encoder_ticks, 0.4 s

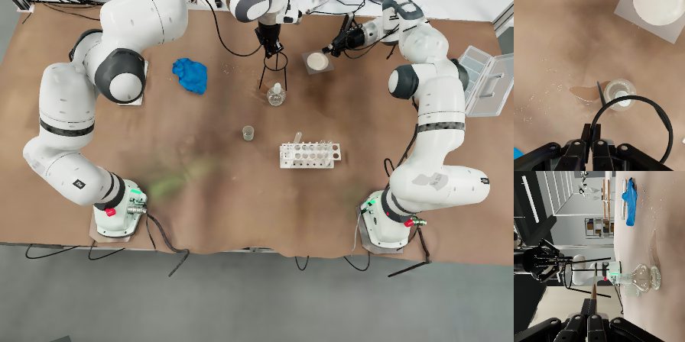R joints -2 71 -4 -52 75 63 -38, 618 -277 162, -47 88 0, -1 0 -100, 3. L joints -35 41 -21 -66 15 107 -6, 513 -38 250, 4 -4 -100, -75 -67 0, 6. Camera -227 -6 1080, 32 0 -95, 4 -100 2
2025,2858,2007,1455,2899,2767,1615,3,1647,2519,1810,1301,2218,3268,1979,6

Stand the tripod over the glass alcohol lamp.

2025,2858,2007,1455,2899,2767,1615,0,1633,2540,1811,1341,2221,3249,1975,0
